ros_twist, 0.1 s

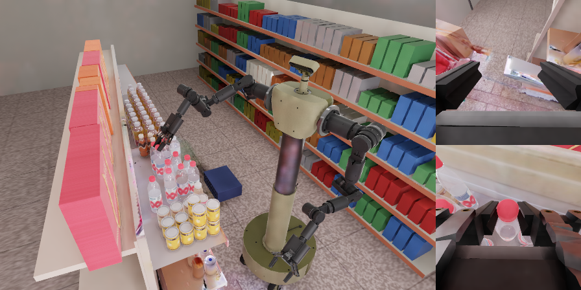R 753 -377 239, 72 2 -70, 4 -100 1, 28. L 591 398 -146, 74 -2 -68, 1 -100 4, 78. Base. Camera 1262 794 1096, -51 -65 -56, -78 62 0

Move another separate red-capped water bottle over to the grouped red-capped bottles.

right_twist: {linear: {x: -0.001, y: 0.006, z: -0.005}, angular: {x: 0.00, y: 0.00, z: 0.00}}
right_gripper: {position: 0.012}
left_twist: {linear: {x: 0.000, y: 0.000, z: 0.000}, angular: {x: 0.00, y: 0.00, z: 0.00}}
left_gripper: {position: 0.078}
cmd_vel: {linear: {x: 0.000, y: 0.000}, angular: {z: 0.00}}
